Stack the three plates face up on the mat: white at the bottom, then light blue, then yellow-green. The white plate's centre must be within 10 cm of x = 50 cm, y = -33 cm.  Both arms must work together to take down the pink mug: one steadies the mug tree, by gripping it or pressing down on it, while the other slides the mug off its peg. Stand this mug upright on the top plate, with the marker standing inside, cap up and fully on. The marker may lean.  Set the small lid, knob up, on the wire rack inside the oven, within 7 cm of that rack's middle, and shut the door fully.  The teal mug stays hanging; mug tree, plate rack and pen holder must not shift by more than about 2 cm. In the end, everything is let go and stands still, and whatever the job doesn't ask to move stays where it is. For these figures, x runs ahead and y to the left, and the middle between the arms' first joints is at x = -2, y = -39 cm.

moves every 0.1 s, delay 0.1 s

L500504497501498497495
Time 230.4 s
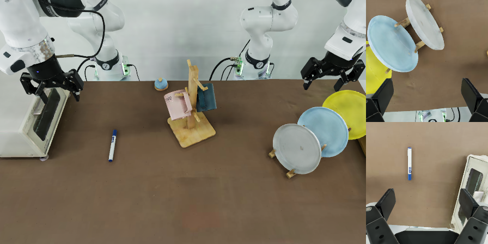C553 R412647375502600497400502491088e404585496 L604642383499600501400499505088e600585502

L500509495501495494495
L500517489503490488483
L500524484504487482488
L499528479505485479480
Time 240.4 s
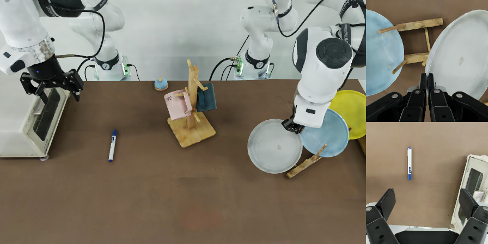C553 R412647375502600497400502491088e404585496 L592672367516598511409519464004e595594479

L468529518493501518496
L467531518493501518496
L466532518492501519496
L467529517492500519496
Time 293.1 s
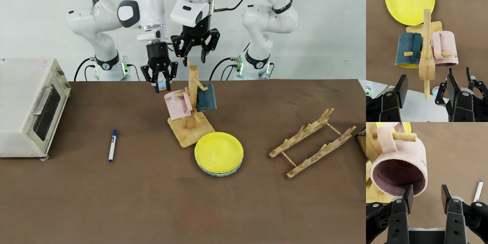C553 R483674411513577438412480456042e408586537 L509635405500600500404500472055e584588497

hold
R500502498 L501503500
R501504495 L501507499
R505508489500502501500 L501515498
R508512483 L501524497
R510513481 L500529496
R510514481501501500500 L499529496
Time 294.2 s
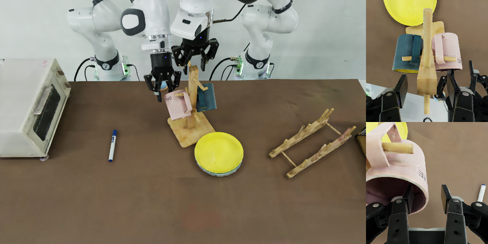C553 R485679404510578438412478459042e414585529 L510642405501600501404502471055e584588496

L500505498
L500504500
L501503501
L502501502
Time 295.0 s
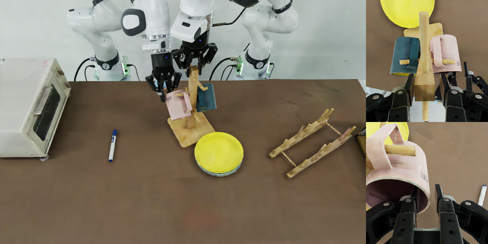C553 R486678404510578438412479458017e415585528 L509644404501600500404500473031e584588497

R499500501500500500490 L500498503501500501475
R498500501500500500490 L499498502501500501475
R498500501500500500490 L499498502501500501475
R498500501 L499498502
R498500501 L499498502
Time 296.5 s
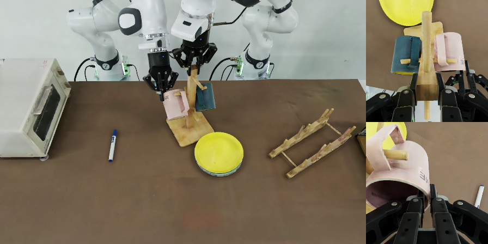C553 R483677403511578439412479458010e412585529 L509644405499600501404499473025e585588498

R477489499 L503499498
R480489500 L502499498
R483490501 L501499498
R484490501 L501499497
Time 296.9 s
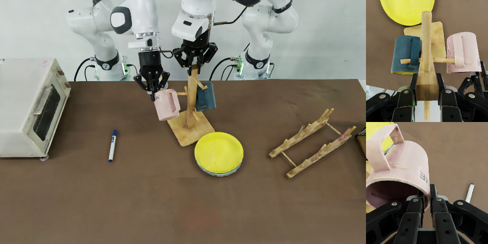C553 R475674401510578438411479459010e410585531 L510644405499600501404500473025e585588498

R488492502 L500500498
R490492502 L500500498
R491493502 L500500498
R491492502 L500500498
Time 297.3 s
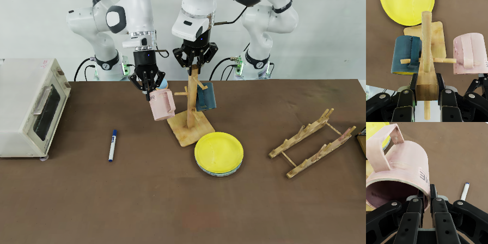C553 R472673400510578438411479459010e408585533 L510644405499600501404500473025e585588498

R490492502 L500500498
R490492502 L500500498
R491493502 L500500498
R494494503 L500500498
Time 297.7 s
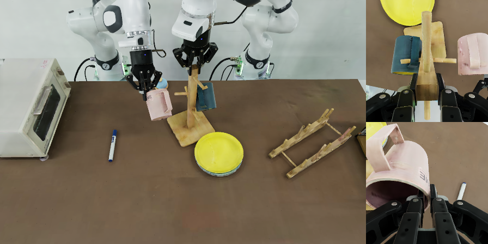C553 R469672399510578438411479459010e407585533 L510644405499600501404500473025e585588498

R497495504 L500500498
R499495504 L500500498
R499495504
R499496504
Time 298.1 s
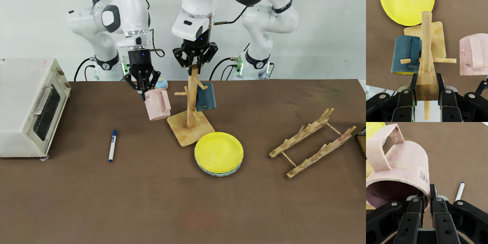C553 R468671399511578438411479459010e406585534 L510643405499600501404499473025e585588498

R498497503
R498499502
hold
hold
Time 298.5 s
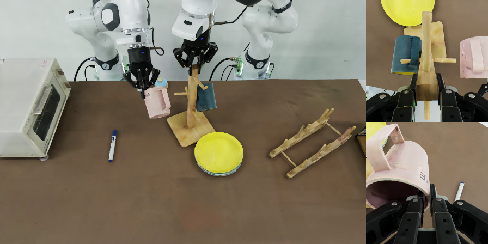C553 R468670400511577438412479458010e406586536 L510643404500600500404500473025e585588498

hold
hold
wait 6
R502498492501497501490
R502495485502493502490
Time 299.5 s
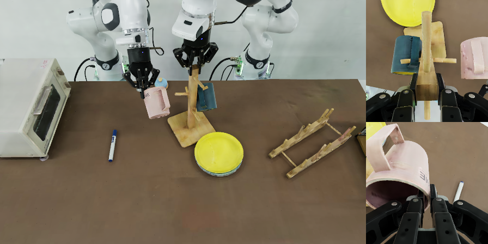C553 R467670400510578438412479458010e405586536 L510643404500600500404500473025e585588498

R504491471503486504490 L499500499500500500514
R507488459504481506490 L499499499500500500512
R509494462504485505490 L499499500500500500512
R514497458504484506490 L499494501500500499519
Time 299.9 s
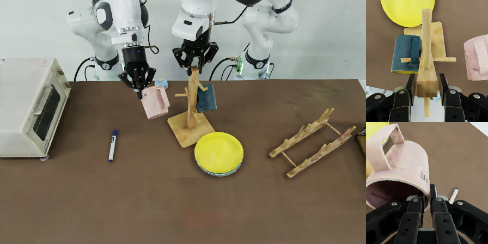C553 R466666396515579440419475447010e402585532 L510643404499600500404499472036e585588498

R519498455505482507490 L500492502501500499515
R523496452505478508490 L502482503502500499518
R524495449505477509490 L503473503502500499505
R527496449504477510491 L516472503502500499508
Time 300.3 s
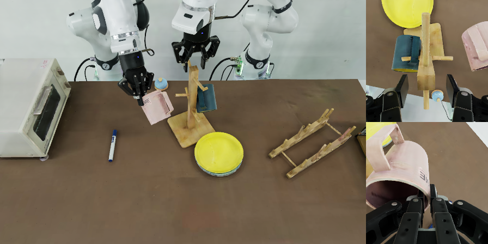C553 R468664387520582446430473433010e401583522 L510639404499600499404499472053e585588497

R529499451503477511490 L528476503501500499505
R525501461502484508490 L527487503
R524503466502486508490 L536495505502502499506
R523503469502487508490 L544499509502503499506
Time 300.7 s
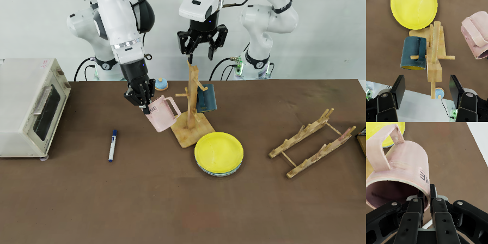C553 R474662376524586455452470417010e405583508 L515630403499600499405499470062e585588497

R523502470502486508491 L551500512502503500505
R524502469502485508491 L556501516502502500505
R525504468502485508490 L557503520502502501505
R526505468502485508491 L556504523502502502505
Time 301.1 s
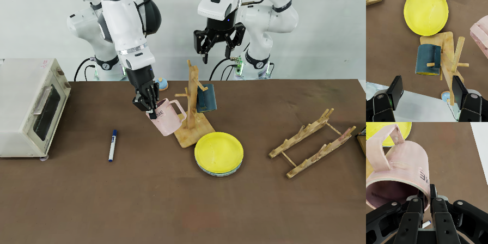C553 R479661372524588460465469411010e409584502 L525628400501600498404501471067e588587500

R527507469501486509491 L554505524503502502500
R528508470501486509490 L553506523503502503500
R529509472501486509490 L552507523503502503500
R530510474501486510490 L551508522503503503508
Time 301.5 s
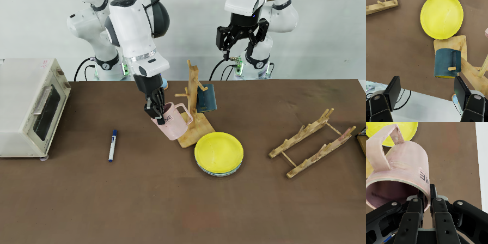C553 R486661366522591465485468406010e415586494 L543626402503600498405502470072e592585508

R531511475501486510491 L551508523502503503508
R531511476500486510490 L549507523502502504507
R530512476500486510490 L549507523502502504500
R529513476499486511491 L548507523502502504500
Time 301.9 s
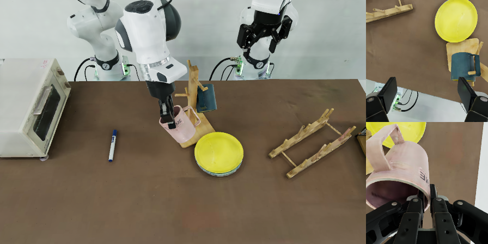C553 R493662364521593470500469405010e420589488 L557625402504600498404503471080e594584513

R527513475499486512490 L547507522502502504500
R528515477499486512490 L547507522502503504507
R528516478499486512491 L547507521502503504507
R528517479498486512491 L547508521502503504506
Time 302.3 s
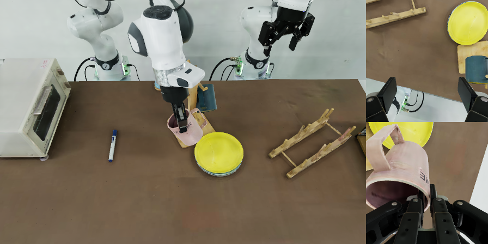C553 R502664361516595474521471407010e426594481 L574624404503600498405503470084e596584518

R528517480498487512491 L547508521502502504500
R529518482498487512490 L547508521502502503500
R528518483498487512491 L547507520502503503500
R532521484497485514491 L533508519501503502500
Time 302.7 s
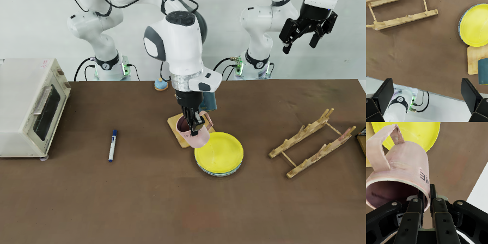C553 R511667361511596475538473411010e433599475 L588623405502600499405502470087e598584521

R536524485497483515491 L519509518501503502500
R540527488497481516491 L506510517501503501500
R542530489496480516491 L501510516501503501500
R541532491496480516491 L500510516501503501500
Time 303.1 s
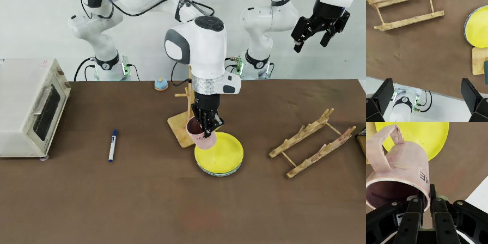C553 R521672362503597476558479421010e440606471 L595622406501600499405501470087e599584522

R539533492496481516491 L500510515501503501500
R535532494496482516491 L500510514501503501500
R533531495495483515490 L500509511
R529530495495485514491 L500509507
